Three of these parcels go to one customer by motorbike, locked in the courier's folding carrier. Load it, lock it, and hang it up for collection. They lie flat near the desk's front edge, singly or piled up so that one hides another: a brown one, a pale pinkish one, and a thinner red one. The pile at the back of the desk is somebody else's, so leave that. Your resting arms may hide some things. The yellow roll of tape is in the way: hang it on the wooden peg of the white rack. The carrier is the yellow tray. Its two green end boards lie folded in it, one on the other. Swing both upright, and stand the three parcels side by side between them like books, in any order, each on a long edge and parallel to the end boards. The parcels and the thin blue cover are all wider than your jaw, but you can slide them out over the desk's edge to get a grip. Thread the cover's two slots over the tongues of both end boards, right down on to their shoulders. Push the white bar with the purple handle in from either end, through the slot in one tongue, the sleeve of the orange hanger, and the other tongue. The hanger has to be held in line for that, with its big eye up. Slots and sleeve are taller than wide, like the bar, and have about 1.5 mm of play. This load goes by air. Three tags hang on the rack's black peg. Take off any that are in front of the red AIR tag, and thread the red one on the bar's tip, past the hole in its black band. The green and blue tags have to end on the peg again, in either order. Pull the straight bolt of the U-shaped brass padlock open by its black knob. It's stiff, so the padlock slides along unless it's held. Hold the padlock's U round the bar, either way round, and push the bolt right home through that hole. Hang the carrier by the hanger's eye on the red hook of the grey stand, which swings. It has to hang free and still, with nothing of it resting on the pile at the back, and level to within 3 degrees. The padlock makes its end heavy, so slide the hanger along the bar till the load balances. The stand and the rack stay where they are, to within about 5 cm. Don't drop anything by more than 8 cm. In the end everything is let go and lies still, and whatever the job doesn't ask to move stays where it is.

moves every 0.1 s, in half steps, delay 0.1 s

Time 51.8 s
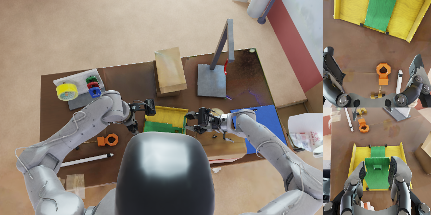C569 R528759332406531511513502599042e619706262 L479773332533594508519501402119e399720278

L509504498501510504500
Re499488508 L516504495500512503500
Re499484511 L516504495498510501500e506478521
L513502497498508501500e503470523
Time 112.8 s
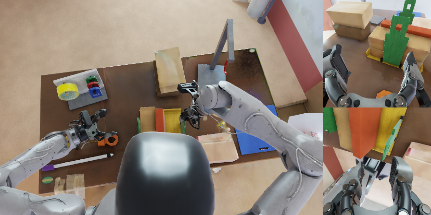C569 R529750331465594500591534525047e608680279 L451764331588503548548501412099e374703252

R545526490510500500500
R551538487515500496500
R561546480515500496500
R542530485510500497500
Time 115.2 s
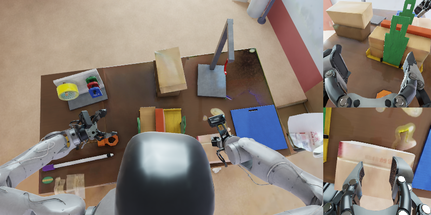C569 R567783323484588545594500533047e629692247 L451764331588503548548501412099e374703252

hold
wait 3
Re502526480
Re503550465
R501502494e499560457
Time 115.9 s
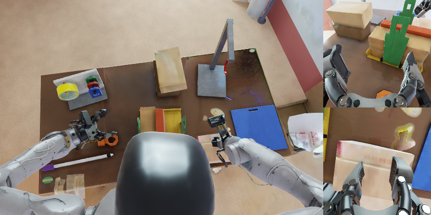C569 R567783323485588545594499534047e629695245 L451764331588503548548501412099e374703252

R501506492e496562457
R498508491e491564459
R495508491e486564460
R495508491e482564461
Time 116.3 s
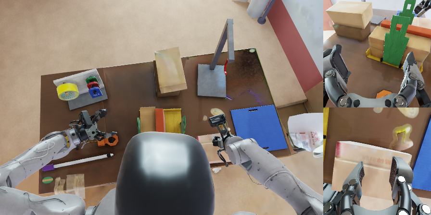C569 R568783323485588545594498534047e628707237 L451764331588503548548501412099e374703252

R495506494e477564462
R493506495e474562464
R493504495e470562465
R495504497e466560466
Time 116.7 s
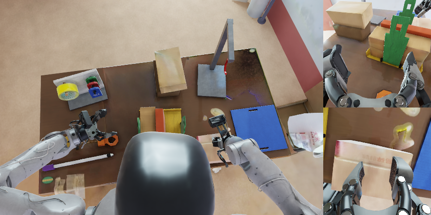C569 R568784323485588545594498534047e623720231 L451764331588503548548501412099e374703252

R493502498e462558469
R494500499e456558471
R494500499e453556473
R494500499e452552474
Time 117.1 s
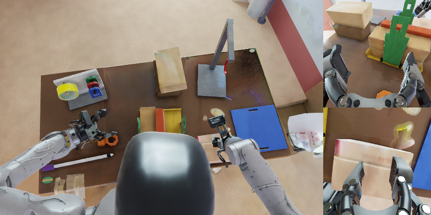C569 R568784322485588545594499534047e616731225 L451764331588503548548501412099e374703252

R494500499e462538481
R496498501
hold
hold
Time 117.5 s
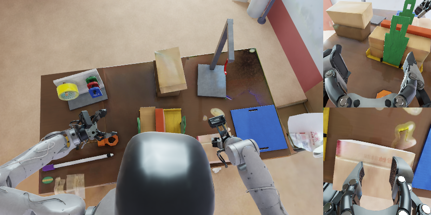C569 R567784322484588545594500533047e609738223 L451764331588503548548501412099e374703252

hold
hold
R494504528497506500540
R488508558493510498540
R481506576490510497528
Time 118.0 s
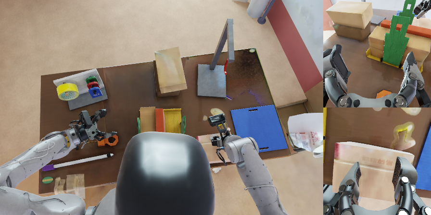C569 R567785325487589543595500531069e608739226 L451764331588503548548501412099e374703252

R485500552494506499509e495496568
R484512548497504500500e498490558
R495532552493506495500
R493526546493506498500
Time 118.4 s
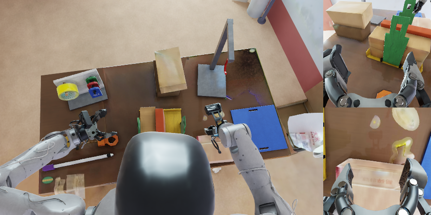C569 R565788336490592539597500526087e604740239 L451764331588503548548501412099e374703252

R493536513
R500554487e510496487
R504544456e528488468
R513516446
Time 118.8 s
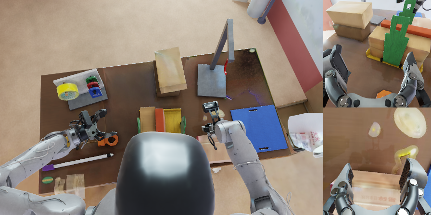C569 R563796338490592538597501524087e602741243 L451764331588503548548501412099e374703252

R510502454
R507504474
R505502478
R507500477
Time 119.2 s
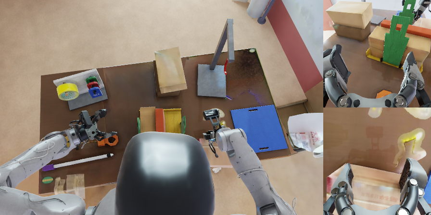C569 R565797331491592537597500524087e607739237 L451764331588503548548501412099e374703252

R506502475e523482484
R507502479e523482490
R506502482
R505502483
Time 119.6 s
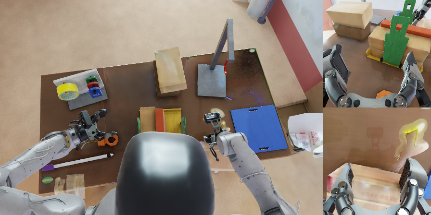C569 R565797327491592537597500524087e610737234 L451764331588503548548501412099e374703252

R504504482
R505502483
R504502489
R503502495
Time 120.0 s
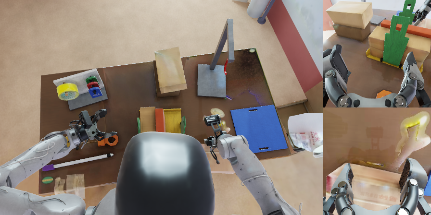C569 R566797324491592537597500524087e611736232 L451764331588503548548501412099e374703252

R503502498
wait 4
R501464502503506508500
R505428503505512516500
R511426494507516522500
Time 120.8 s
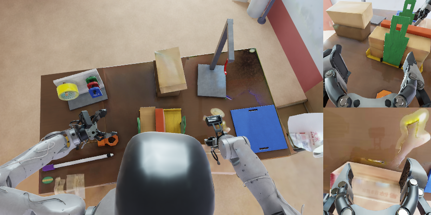C569 R566791323487591538598506520087e613734229 L451764331588503548548501412099e374703252

R515444480508520527500
R515456468507522528500
R517458466508522527500
R515462465510520528500
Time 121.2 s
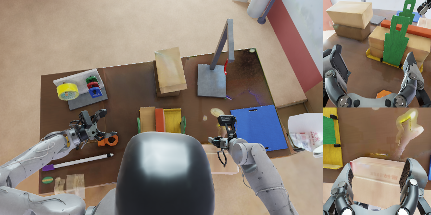C569 R568781320476586546597523507087e616730219 L451764331588503548548501412099e374703252

R515466460508520529500
R515472455505522529500
R516478452508524529500
R517486448510524528500
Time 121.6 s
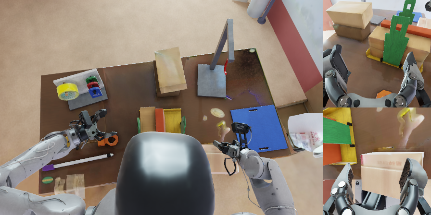C569 R571773312466576555590543496087e612728201 L451764331588503548548501412099e374703252

R518492442508524529500
R520500438508526529500
R523508436510528528500
R524516430510528528500
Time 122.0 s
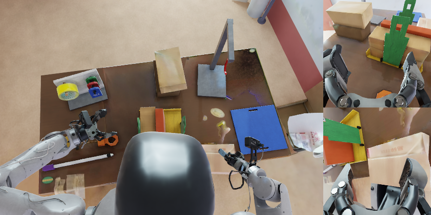C569 R575771301461564567578561487087e598727181 L451764331588503548548501412099e374703252

R525522429508526527500
R520520451502518516500
R518522452504518518500
R518520445513522523500
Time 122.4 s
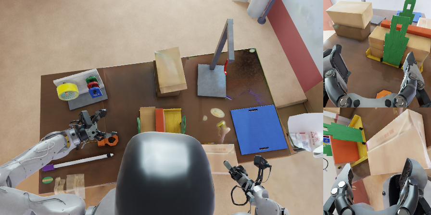C569 R578774290461553576565574481087e583722168 L451764331588503548548501412099e374703252

R518526455504518515500
R516526462505518516500
R514522463513522523500
R516540456511526527500
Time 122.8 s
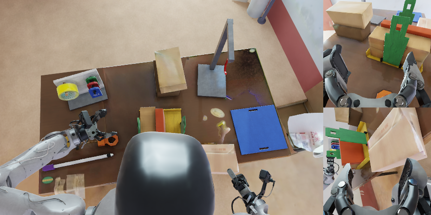C569 R581778281465541584551584480087e573720164 L451764331588503548548501412099e374703252

R513540462513526526500
R510538474513526526500
R508538484515526526500
R506538498517524525500
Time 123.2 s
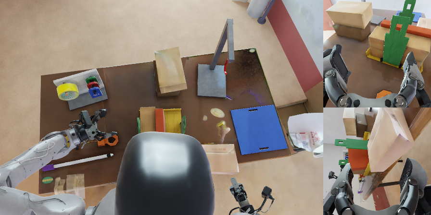C569 R584785274474527593532593482087e565722164 L451764331588503548548501412099e374703252

R505542503515524526500
R503540510517524525500
R502540512517524525500
R500538528517524525500
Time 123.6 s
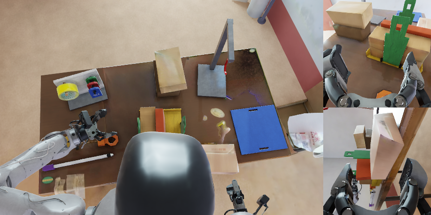C569 R586793274488511599512599490087e560730169 L451764331588503548548501412099e374703252

R497536541516522523500
R496522534511514514500
R498508532505504506500e478526530
R500500533e477520526
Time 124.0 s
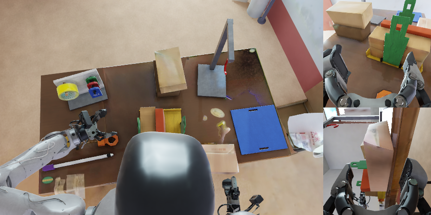C569 R585799279498502600499600498087e557737177 L451764331588503548548501412099e374703252

R502496534
R500496528
R500496523
R499498518
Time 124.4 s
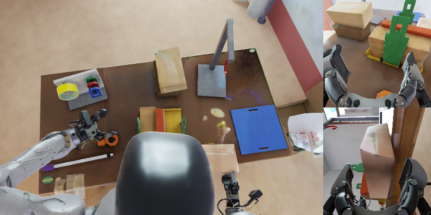C569 R586800285498502600498600498087e555740180 L451764331588503548548501412099e374703252

R499498518
R499498518e484510515
R498498517e481510515
R501496514
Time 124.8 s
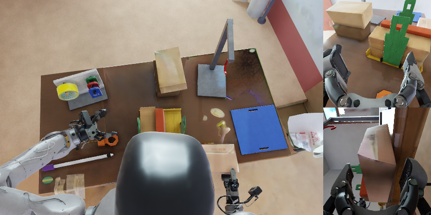C569 R585800288498502600498600498087e554742182 L451764331588503548548501412099e374703252

R501498507
R500498503
hold
hold
R500498503502502499460
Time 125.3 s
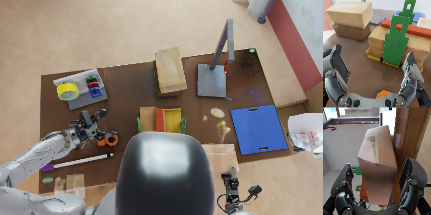C569 R585800289499502600498600498087e553742183 L451764331588503548548501412099e374703252

R500498503502502499460
R501500502500500500460
R501498502500500500460
R501498502500500500460
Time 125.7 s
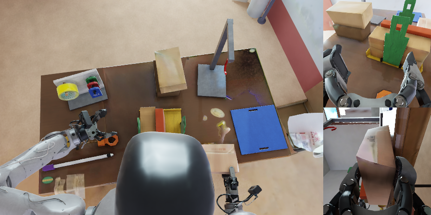C569 R585800289499501600498600498057e552742183 L451764331588503548548501412099e374703252

R501498502500500500460
hold
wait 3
R499460506500498500490
R499420511500494500490
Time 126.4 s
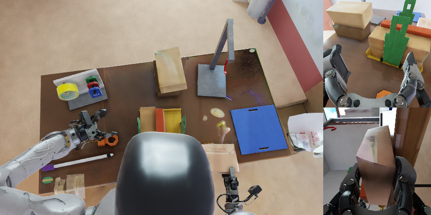C569 R585799289499502600498600498057e553742183 L451764331588503548548501412099e374703252

R489402534499480498490
R482408555493470498490
R481408566495464497490
R479408567496462498490
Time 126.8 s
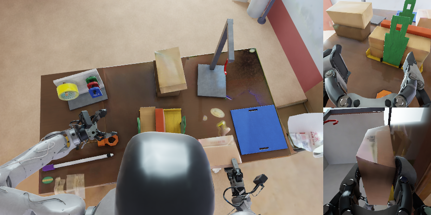C569 R583782297484507598498600492057e558739178 L451764331588503548548501412099e374703252

R481410569496462498490
R482408570498462497490
R481410569496462498490
R481412569496462498490
